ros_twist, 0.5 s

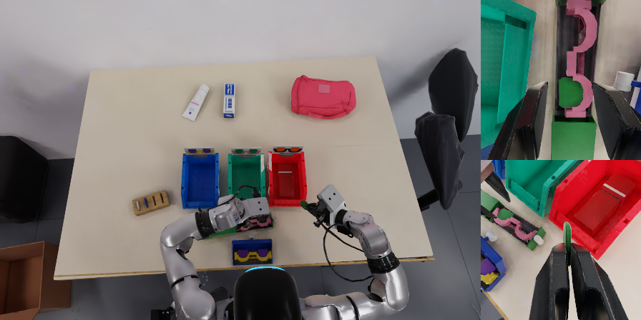R 280 -157 153, 46 63 -63, 70 -69 -18, 4. L 270 17 63, 5 -32 -94, -98 -18 1, 35. Camera 33 38 1035, 41 0 -91, 0 -100 0

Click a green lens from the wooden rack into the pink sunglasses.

right_twist: {linear: {x: 0.000, y: 0.000, z: 0.000}, angular: {x: 0.00, y: 0.00, z: 0.00}}
right_gripper: {position: 0.000}
left_twist: {linear: {x: 0.000, y: -0.022, z: -0.041}, angular: {x: -0.04, y: 0.01, z: 0.00}}
left_gripper: {position: 0.017}
